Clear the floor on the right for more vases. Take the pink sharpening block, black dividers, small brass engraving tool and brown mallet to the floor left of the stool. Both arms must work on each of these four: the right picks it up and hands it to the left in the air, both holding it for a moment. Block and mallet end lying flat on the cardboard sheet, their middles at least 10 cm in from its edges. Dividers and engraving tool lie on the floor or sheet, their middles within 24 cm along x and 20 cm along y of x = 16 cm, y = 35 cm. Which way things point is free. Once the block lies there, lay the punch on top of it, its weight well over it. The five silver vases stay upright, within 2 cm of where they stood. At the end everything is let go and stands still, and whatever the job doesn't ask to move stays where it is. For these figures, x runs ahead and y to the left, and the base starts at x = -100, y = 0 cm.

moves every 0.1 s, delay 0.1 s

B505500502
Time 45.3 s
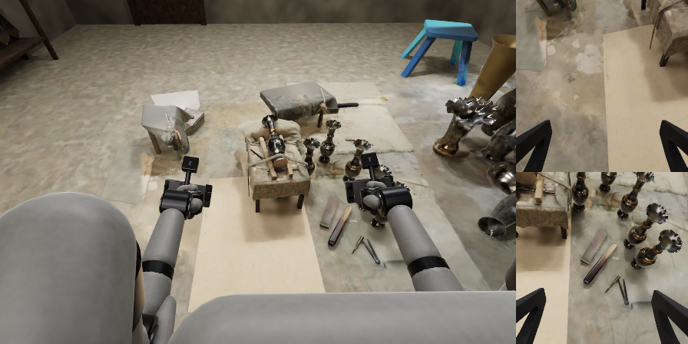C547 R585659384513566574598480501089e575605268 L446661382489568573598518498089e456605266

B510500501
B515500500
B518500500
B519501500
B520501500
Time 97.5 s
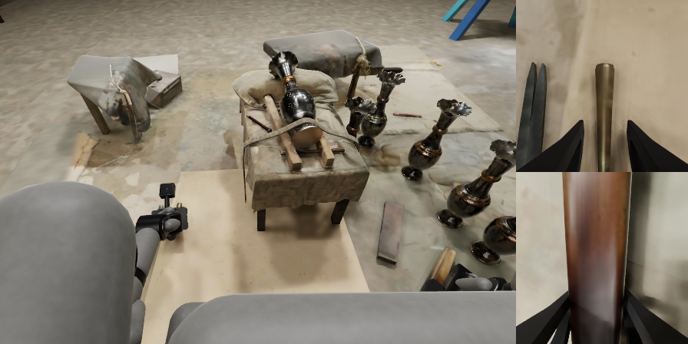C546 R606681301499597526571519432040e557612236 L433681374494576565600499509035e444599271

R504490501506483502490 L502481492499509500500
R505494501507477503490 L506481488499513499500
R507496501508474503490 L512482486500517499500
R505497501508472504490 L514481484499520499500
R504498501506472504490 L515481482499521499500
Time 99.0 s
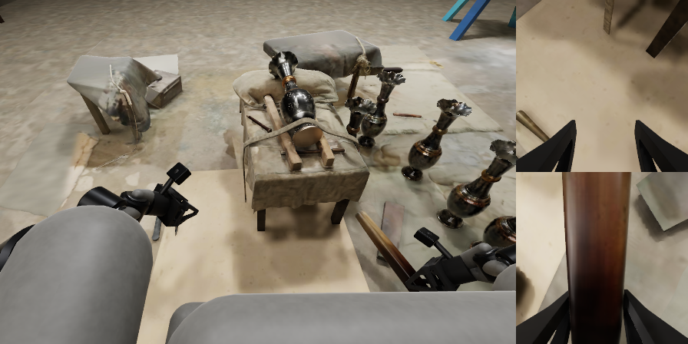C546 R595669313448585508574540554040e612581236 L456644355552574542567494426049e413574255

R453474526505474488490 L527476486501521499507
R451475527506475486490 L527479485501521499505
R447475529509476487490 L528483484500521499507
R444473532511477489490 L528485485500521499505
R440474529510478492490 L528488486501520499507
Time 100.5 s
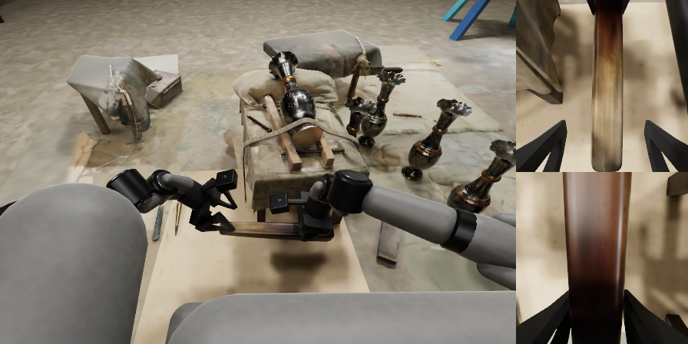C546 R528647336480598494504507600040e597577281 L486634339570571495498495400064e415572262

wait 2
L508508498
L515516497
L523523496
L526526497
L522523498499500500500
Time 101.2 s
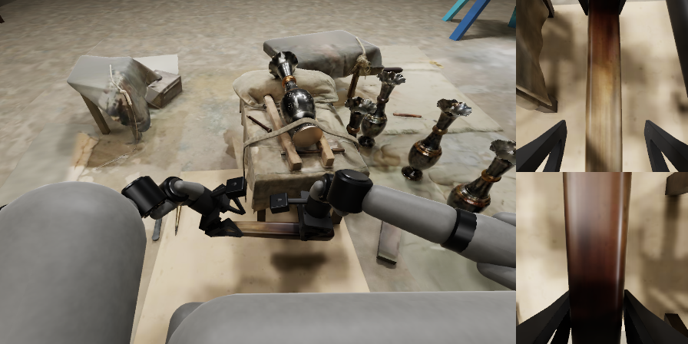C546 R529647336481598495504506600040e597576281 L492640337570571493496495400064e417577263

L517517499
L508509501500499501460
L503504501500499500460
L500501502501499500460
L500501501500500500465
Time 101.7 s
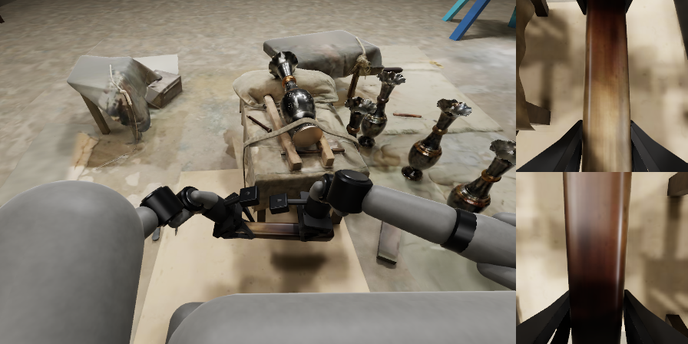C546 R528647335481598494503507600040e597576281 L497646337570571493496494400036e422582264

L500501500500500500465
L500501500500499500465
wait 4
R500501500500500500524
R500501500500500500524
R500501500500500500522
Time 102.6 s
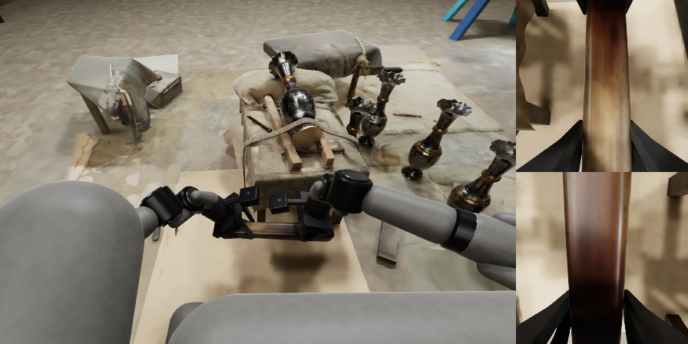C546 R528647336481598494503507600049e597576281 L497646337570571493497494400036e422582264

R500502499500500500505
R500502499
R500502499
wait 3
R504497501500502500505 L493502500
R509493501500504501505 L485503500501499498490
R521500502501511502507 L468508499502494495490
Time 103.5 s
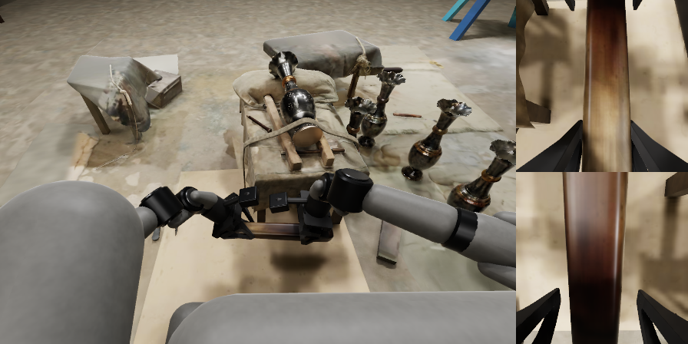C546 R529645336480598495504506600065e598577280 L496646336570571493496494400036e421581263

R529510501500516503505 L453514499503489493490
R540525495499521505508 L441521493503486491490
R546531495499524507507 L437523489504485489490
R551534493500526506509 L433522490505484490490
R548534490500525507506 L433519492506483491490
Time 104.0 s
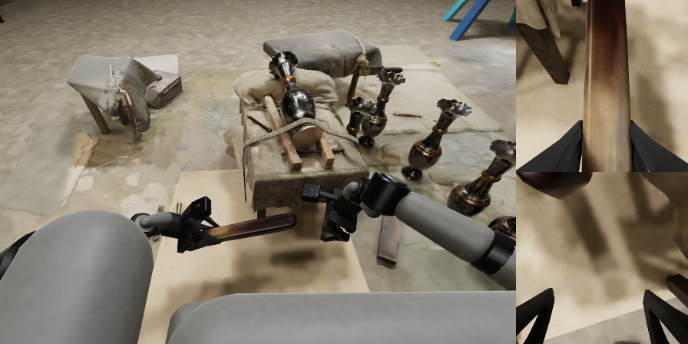C546 R547650340473596509537502593076e603583267 L472651336580558515516502401036e416579252

R545529492502525507508 L441515498506483493490
R546526495502526506505 L447512504505482494490
R542522496502526505507 L462508514503482497490
R539519499503526505505 L471506520501481500490
R538516500504527504500 L486506531498479503490
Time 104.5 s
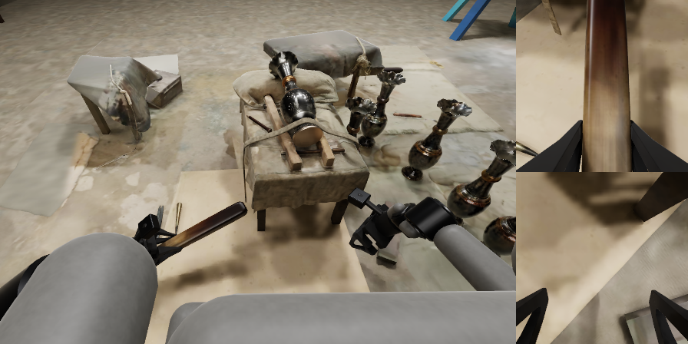C546 R572660341473592529575501567086e600594248 L446658337576550542545507411036e417582246

R536514501503527503500 L493509540495477505490
R531512503503527503500e471521492 L508511547493477506490
R529509506503528502500 L517511551492477506490
R526508508503528501500 L522514550492478504490
R522509509502528502500 L522516549492479503490
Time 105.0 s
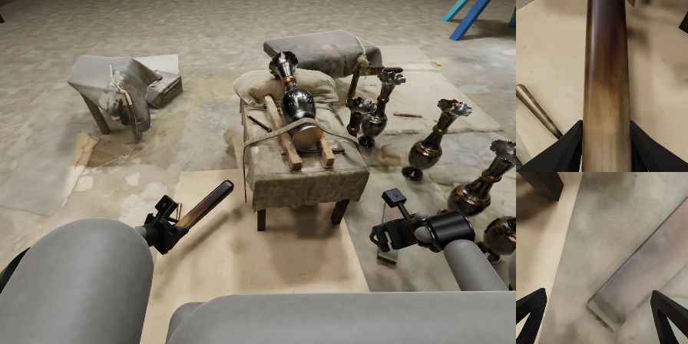C546 R591664344490589545597498525087e586604243 L446667356548564560577502437036e422588251

R519509510502528502500 L517519539494484502490
R518507514502528501500 L514520530496488501490
R512509514502526501500 L507519517498494500490
R508512513501525502500 L503516508
R505513511501521502500 L501510504
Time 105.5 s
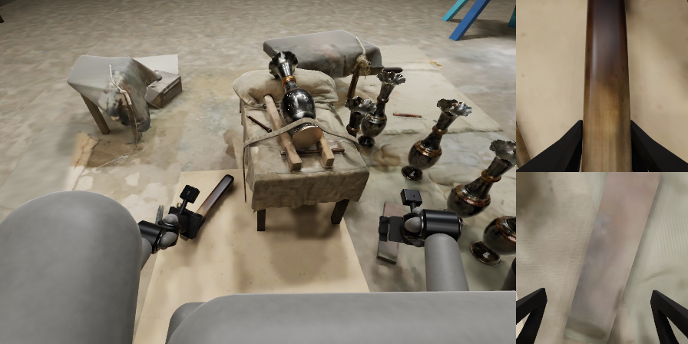C546 R602669348513588547597498477087e566611252 L453678368532571563590499456036e436596264

R503512512501518501500 L500506504
R500513510501512501500 L501502504501500500522
R498514507501508501500 L501500503501500500522
R499509503501504501500 L500500501500501500520
R500504501
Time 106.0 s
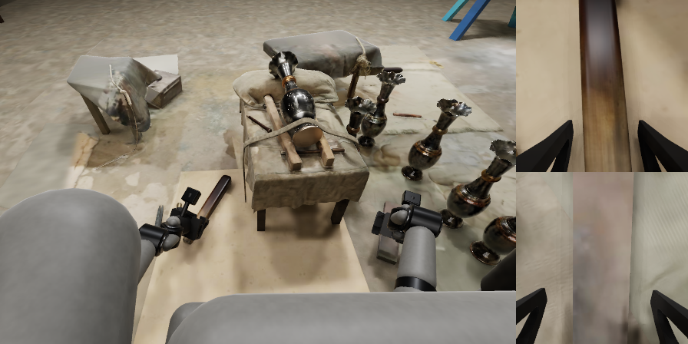C546 R603675352522587543589499455087e554610263 L453680369532570564590499456055e438597265

L498501500
L499502500
L499503499
L498502499
L499502499
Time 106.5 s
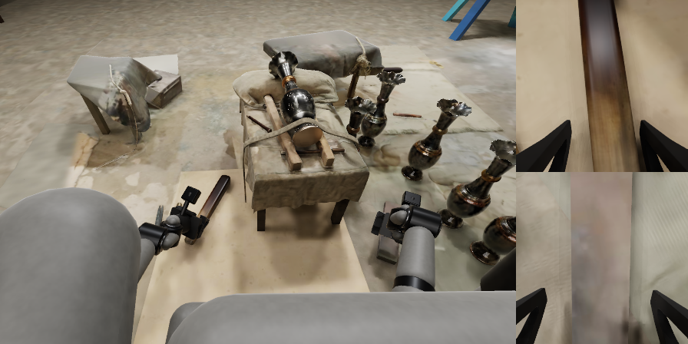C546 R603675352523587543589499454087e554610264 L453679370532570563589499455056e438597265

L500502499
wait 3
R501509500
R502517501
R501519500
R501514501
R502507502
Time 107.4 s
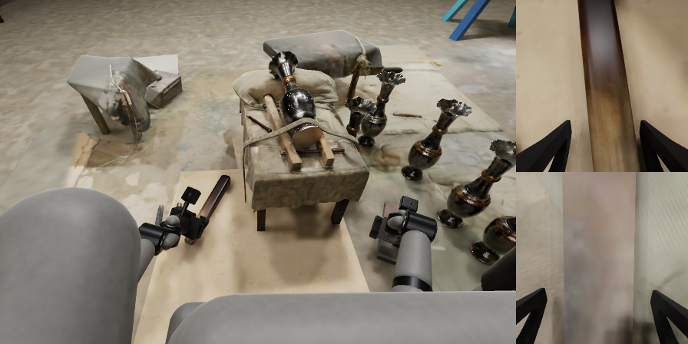C546 R604681352523587543589500454087e554609265 L453680370532570563589499455056e438597265

R501505501
R501503500500501500460
R501502500500501500460
R501500501500500500460
R500500501500500500460
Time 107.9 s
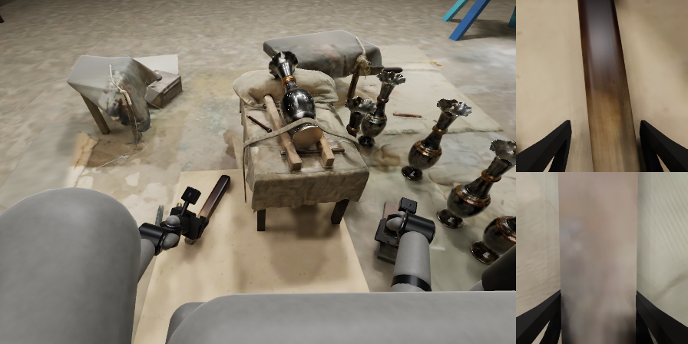C546 R604683352523587543589500453054e555609266 L453680370532570563589499455056e438597265

R500500501500500500460
R500500501500500500460
R500500501
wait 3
R500492497500497500490 L500496500
R501484493500494501490 L501491499
R505478486501486503490 L502485497500503500500
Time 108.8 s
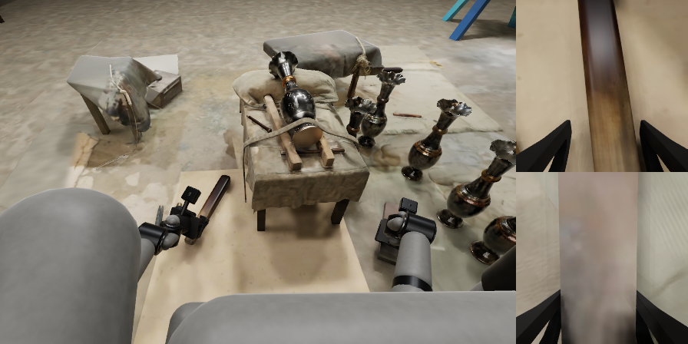C546 R604682351521588542589500455054e556609264 L453678370533570563589500454056e437596265

R507477482501481504490 L503484493499505500500
R509478476500475504490 L505483487498508500500
R507482472499472505490 L510481484498511499500
R504484472499470505490 L511480482497514499500
R502484474498471504490 L510480480497515499500
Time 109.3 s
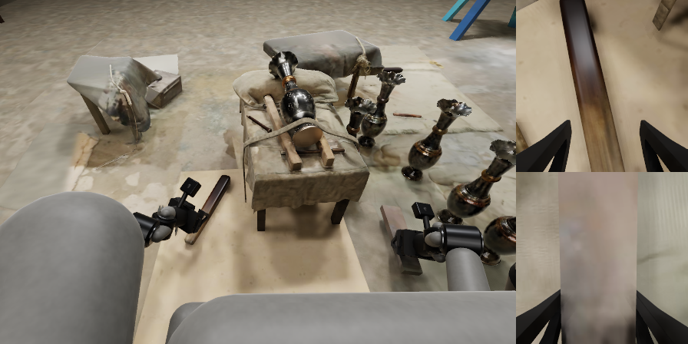C546 R605674339494589545599511491054e575609246 L456667367541570559582500443056e429591262

R496483479498470504490 L510479480497516499500
R495481483499470504490 L510479480497516499500
R491480486499470503490 L511478479497516499507
R487481487498470502490 L512475481498516499507
R476481491499469502490 L512473481498516499509
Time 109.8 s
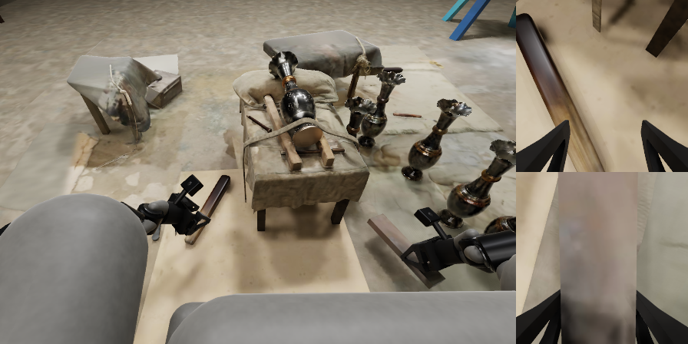C546 R602667329467589532590520539054e597597235 L461657358556572542563496423060e419581259

R470482493499469502490 L512472482498516498506
R459482496500469501490 L514471482499516498509
R453483498501469501490 L514471482499516499507
R444481503503469500490 L517472481498516499509
R439480506505470500490 L518474481498516499506
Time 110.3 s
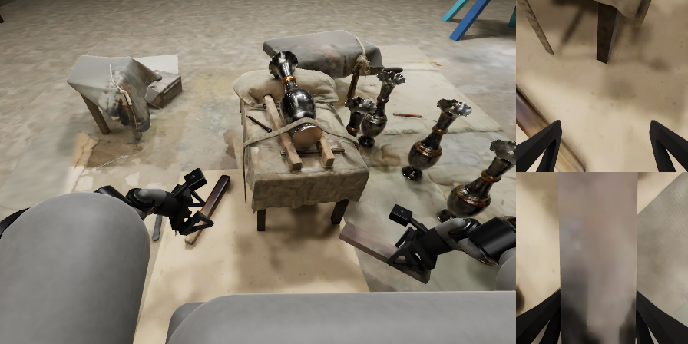C546 R584660325453588510558523578054e607587237 L467643348567571522539492408074e412570259

R435480508506473500490 L521477481498516499509
R433481508505476501490 L522480482498516499506
R433480509505480501490 L522484484499514498506
R432478512506483501490 L521487486499513499500
R433476512506486502490e486504535 L520492486499511499500
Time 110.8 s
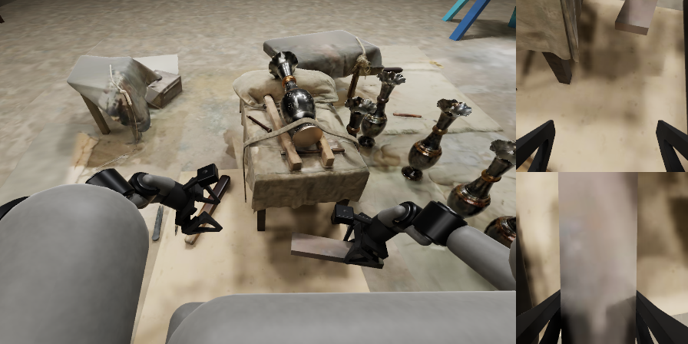C546 R551654326452588494521518596054e608585250 L477633340571570501513488402084e411564261

R436476512505489502490e483504537 L520493488500510499500
R446479512504492501490 L518497490499508499500
R454481512503495501490 L517498492499507499500
R466484510502497501490 L514500495500505499500
R473486506 L512502496500503499500
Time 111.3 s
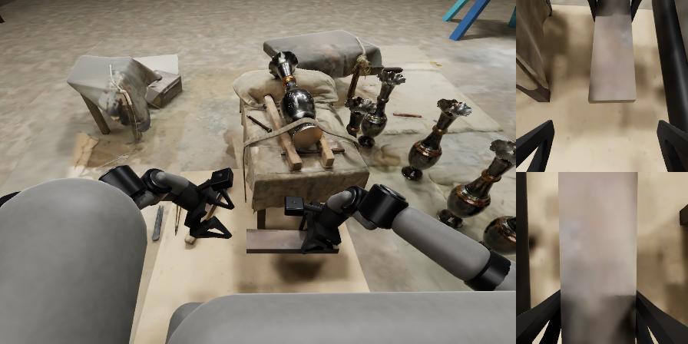C546 R525646329452587491506514599054e600587264 L485631335571570490499487401085e412565263

R485492503 L508502497
R493495501 L505500499
R497497499
R498497500
R498497500
R498497500
R498497500
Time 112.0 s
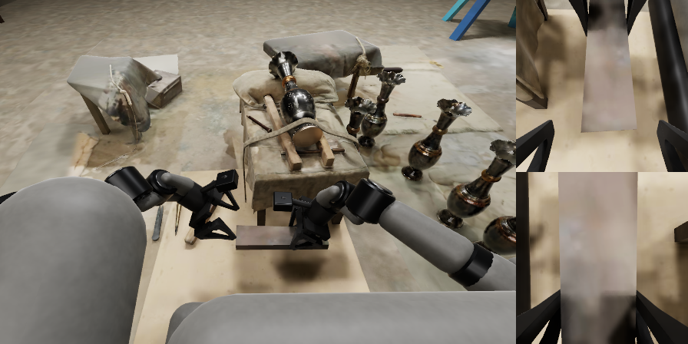C546 R520644330452587491505513599054e598588267 L487631334572569489497487401085e412567263

R498498500
hold
hold
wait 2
L507508498
L514515496
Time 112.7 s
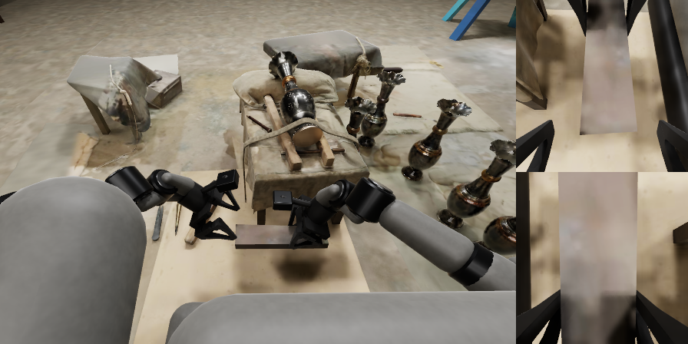C546 R520644330451587491505513599055e598588267 L487632334571569488497487401085e413568263

L523522495
L525526496
L521524496
L516519497500499499500
L507510501501499500460
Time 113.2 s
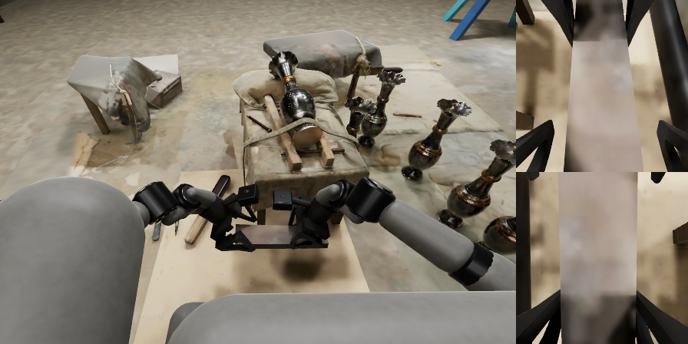C546 R520644330451587491505513599055e598588267 L498640331571569487495487401085e418576264

L502506500501499500460
L499503500500499500460
L498503500500499500460
L499503500500499500460
L499503500500499500460
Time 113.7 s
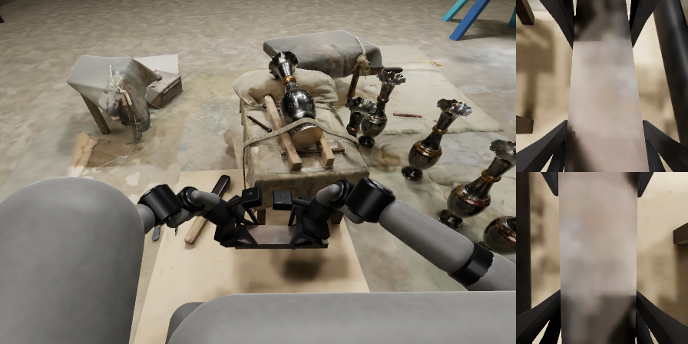C546 R520644330451587491505513599055e598588267 L499642331571569487495487401059e419578264

L499503500
L499503501
L499502501
L499502501
L499502500
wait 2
R500500500500500500530
R500500500500500500530
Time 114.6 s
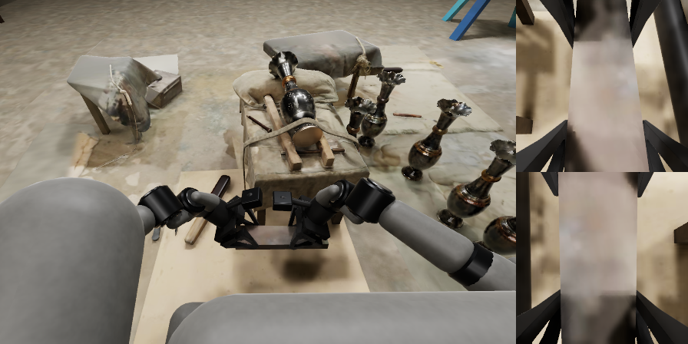C546 R520644330452587491504513599055e598588267 L499642331572569488495487401059e419578264

R500501500500500500527
R504507498499500499508 L503495500
R504506498 L506493502
R503505499 L505493502
R502504499 L504495502
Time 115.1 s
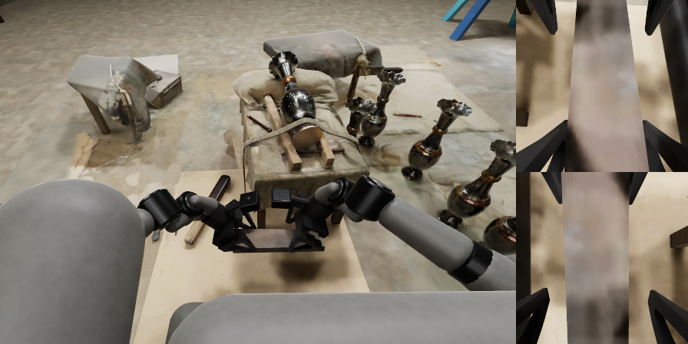C546 R519642331451587491504512599083e597588268 L498644330571570488497486401059e419578263

R502503499 L502498500
hold
R508496502 L492502500500499500490
R514491504500501501500 L484505499499497500490
R528498508501502505500 L474518498499489499490
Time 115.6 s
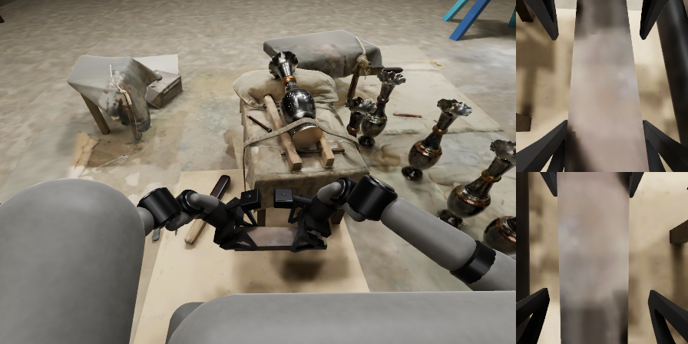C546 R521642332451587492505512599083e599587267 L498643330572569488496487401059e418578263

R535508509502501508500 L468531494498482499490
R550522509502503507500 L462546489498476500490
R556526509502505508500 L458553484498473500490
R561517504500508503500e519488479 L454546489501471501490
R561508496498510499500e522480482 L451539492502471503490
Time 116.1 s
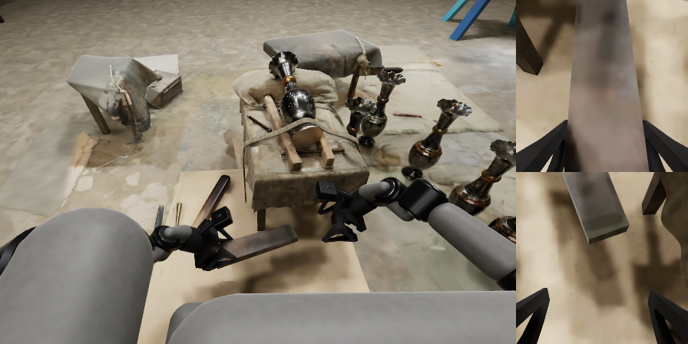C546 R544645339440580500509507599083e606585257 L482658328573567515532487406059e415578252

R554496487496513495500 L451528498503472505490
R551489483495516491500 L452523500503473506490
R531487474494516493500 L459519501503476506490
R519487473494516494500 L464518502503479506490
R504489477495512497500 L473519503502484505490
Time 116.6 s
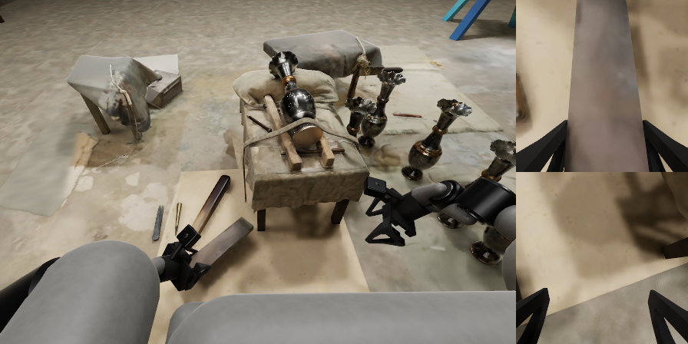C546 R568639334449586510535510593083e616575247 L461670329553570549571495430059e414578243

R497490482496509499500 L478521504502487504490
R496495491498505500500e502498494 L488521503501493503490
R497499497e503495499 L493520501501498502490
R499502498 L497514501
R500502499 L499509502
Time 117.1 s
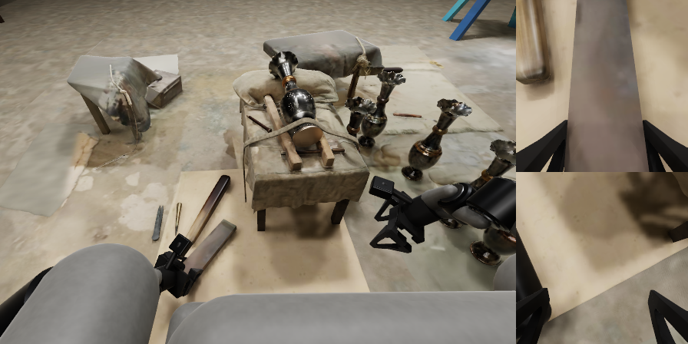C546 R568635329452587512545512588083e617574242 L454680330542571557582499442059e419585240

L499504502501501501520
L498502501501500501520
L497501500500500502519
L496505496
L496506495
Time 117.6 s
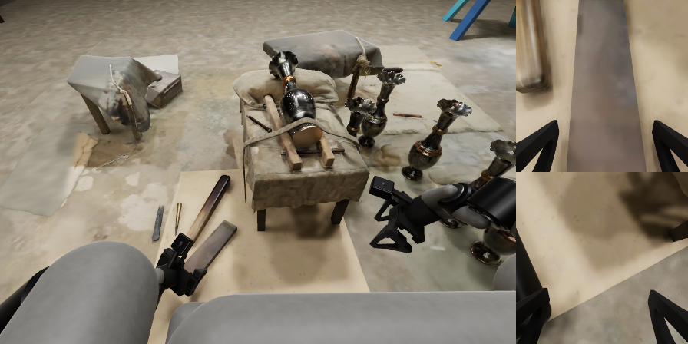C546 R568635329452587512545512588083e617574242 L455679331543569559581499442077e420586240

L494507494
L495506495
L497505496
L497504498
L498502499
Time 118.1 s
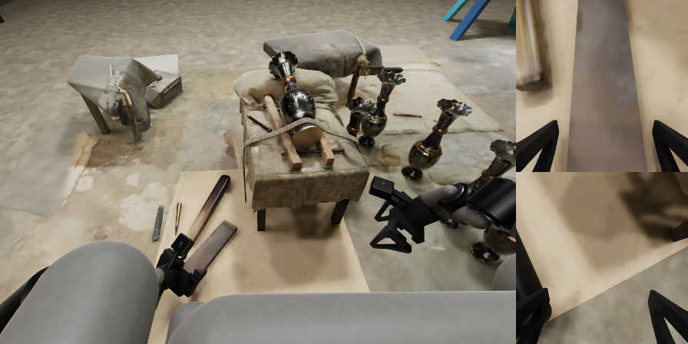C546 R568635329452587512545512588083e617574242 L455680331542570558581499441077e420586240

L499502499
hold
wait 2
L501491503500501501500
L502481506499502501500
L506466518497505504500
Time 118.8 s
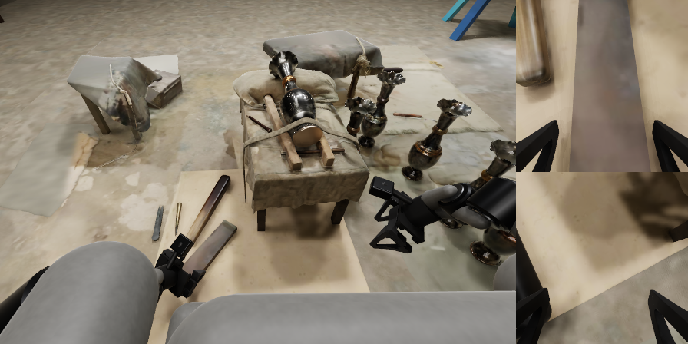C546 R568635329452587512545512588083e617574242 L454679330541571557581500441077e419585242

L504458530495507508500
L506449546495510510500
L508450550493511510500
L509452552492511510500
L510450557493510509500
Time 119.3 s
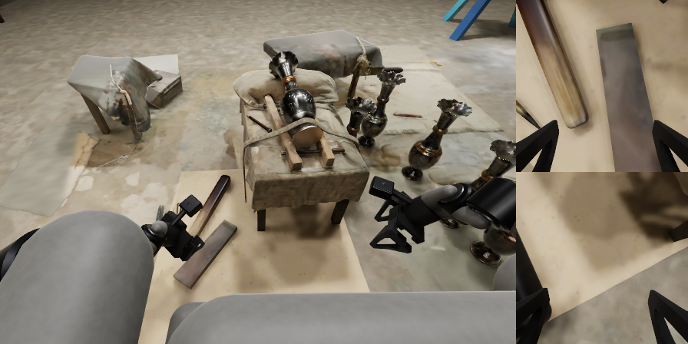C546 R568635329452587512545512588083e617574242 L455660346535584541572504430077e415576255

L507451559493508507495
L506452558493506506495
L509451558494504504490
L512450558495502503494
L516451556496496500489
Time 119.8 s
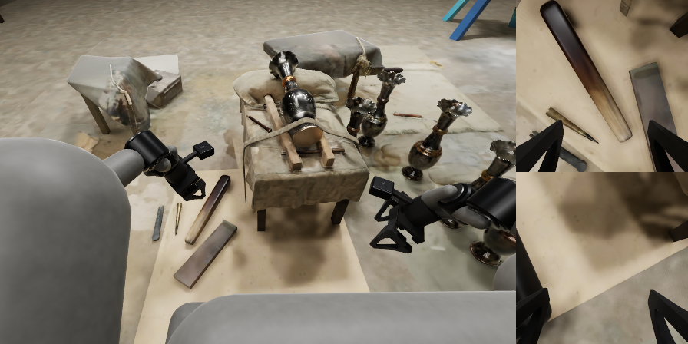C546 R568635329452587512545512588083e617574242 L457640372527593524564502423068e424568281

L519452554497492498493
L527455550500487495488
L531457547502482494493
L538463540504478492489
L540469533505476492494
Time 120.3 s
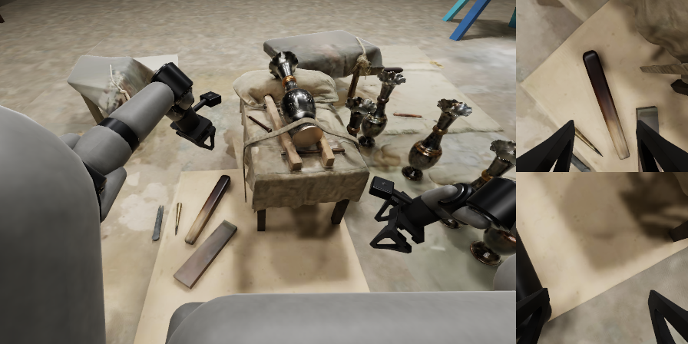C546 R568635329452587512545512588083e617574242 L464619396524593527580496441049e442561301

L543476525506476492491
L545483519506476492495
L546491513505476492493
L549492512506477492500
L550492511507478492500
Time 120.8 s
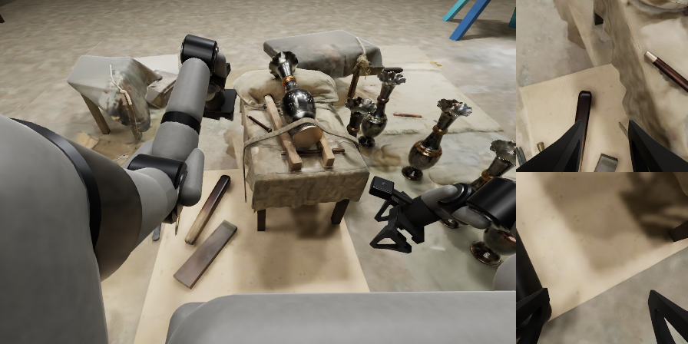C546 R568635329452587512545512588083e617574242 L480607408515587548598492483036e468568308

L549493510507478492500
L543495507506481493500
L538496505505484495500
L527500504504488496500
L519505503503492497500
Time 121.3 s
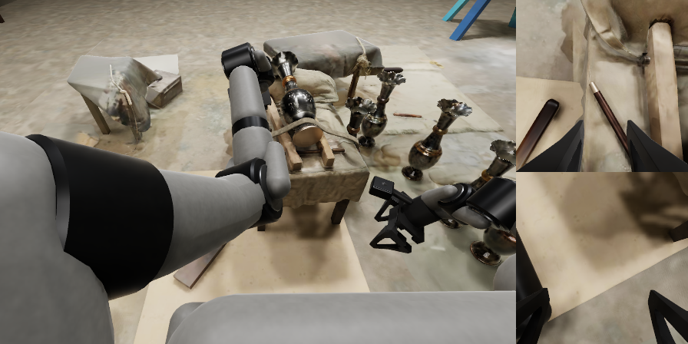C546 R568635329452587512545512588083e617574242 L498604412503580559597484516035e497569305

L509507501501496498500
L503506499e508498498
Le506498499
L504500502
L502498503
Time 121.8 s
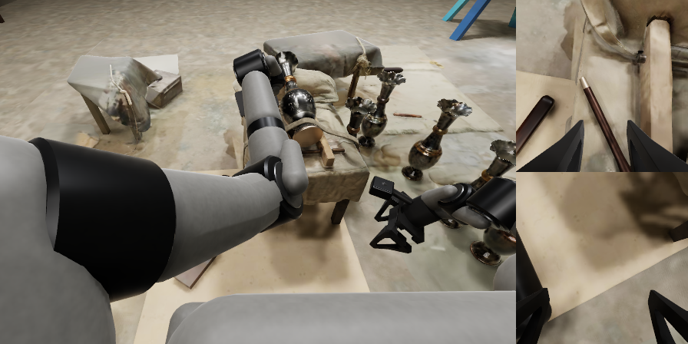C546 R568635329452587512545512588083e617574242 L500606411500580560596484522035e502567304

hold
L502500501
hold
hold
hold
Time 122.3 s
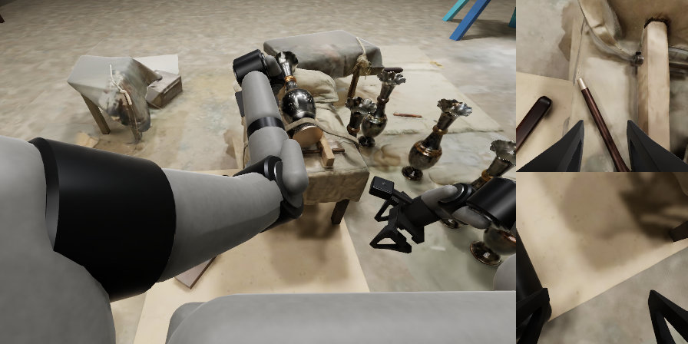C546 R568635329452587512545512588083e617574242 L501606412501580560596483521035e502567304

L500503500
L501506500
L501508500500501500500
L502511499
L502512499
L502510499
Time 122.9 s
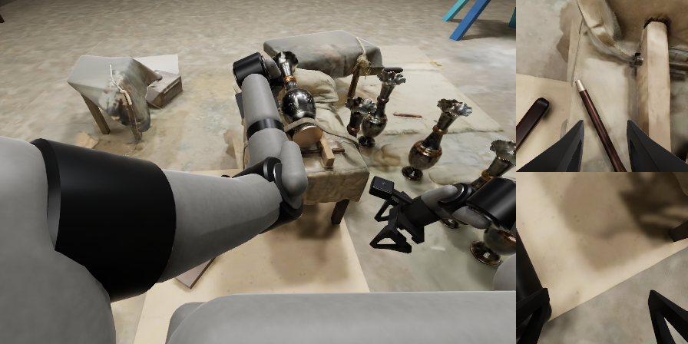C546 R568635329452587512545512588083e617574242 L501608412501579561596482521035e502568304

L502508499
L501509499500501500500
L501512499
L501512499
L502507500
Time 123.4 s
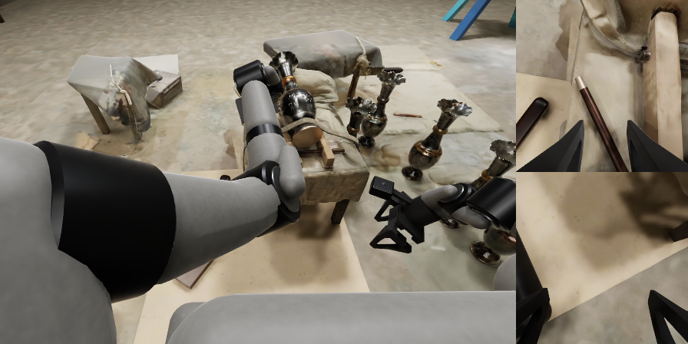C546 R568635329452587512545512588083e617574242 L501611412502579561596482521035e502569304

L502506500
L501507500
L501507499
L500507499
L501508499
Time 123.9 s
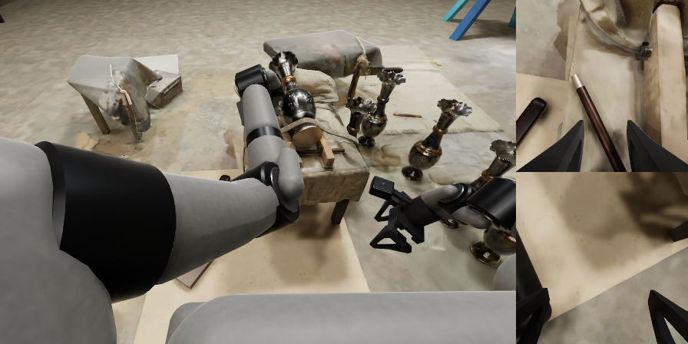C546 R568635329452587512545512588083e617574242 L501613412502579561596482520035e501569304

L501508499
L501509499
L501510499
L500500500500500500500
L500500500
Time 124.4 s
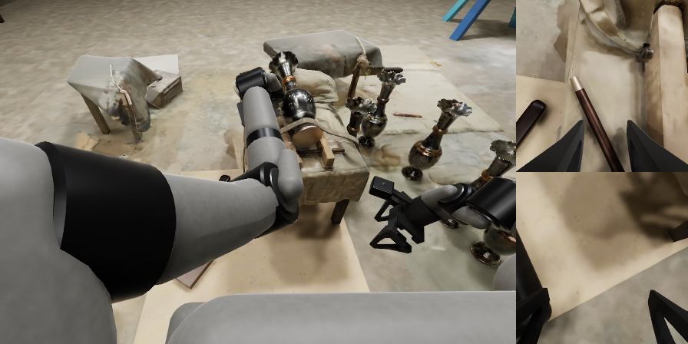C546 R568635329452587512545512588083e617574242 L501614413502578562596482520035e501569304

hold
L500502499
L500504499500500500488
L500505499500500500488
L500503499500500500471
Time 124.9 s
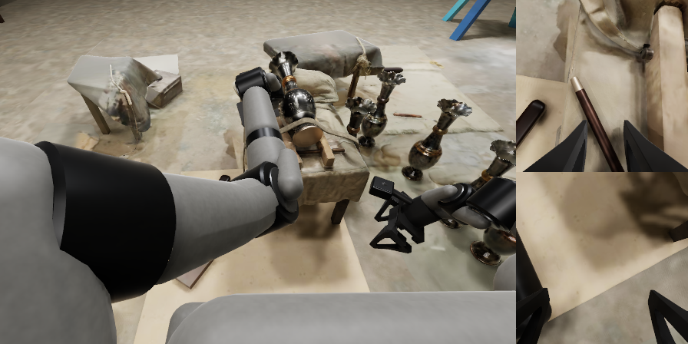C546 R568635329452587512545512588083e617574242 L501614413502578562596482520026e501569304

L500503499500500500478
L500504499499500501489
L500504499499500501491
L501503499499501501491
L500502499500500500491
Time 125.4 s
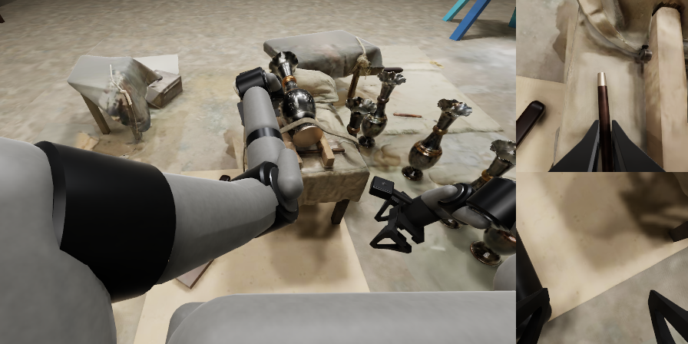C546 R568635329452587512545512588083e617574242 L502614414502578562596481520010e501569304

L499502499
L499503499
L500502499
hold
L494496500500502500491
L488490500500504501491
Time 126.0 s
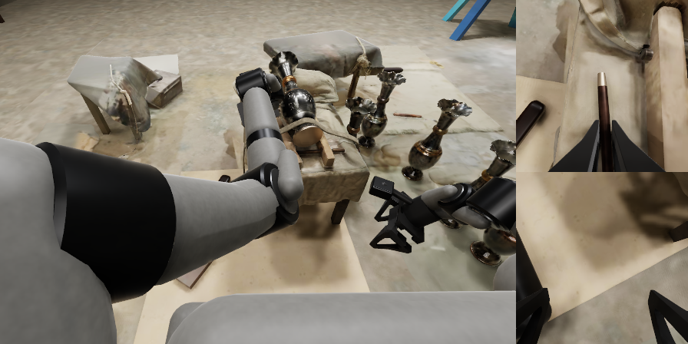C546 R568635329452587512545512588083e617574242 L501614413502578562596481520010e500571303

L469493498501508502491
L455496498503512503491
L444509489503515504491
L443522479502518504491
L450532466502519504491
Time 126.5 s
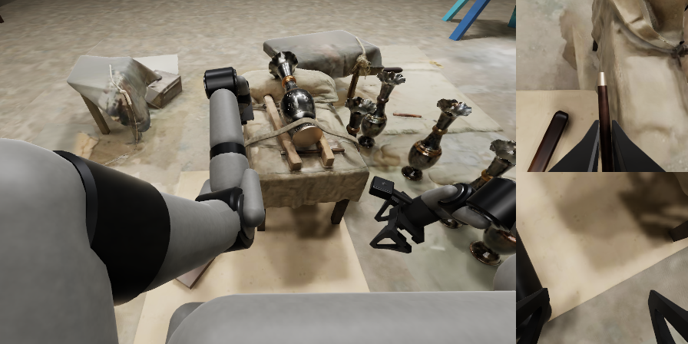C546 R568635329452587512545512588083e617574242 L485614410513576563599484499010e484581300

L456536457501518505491
L471539449500517505491
L481539446500516504491
L490538444501515503491
L493538443500514503491
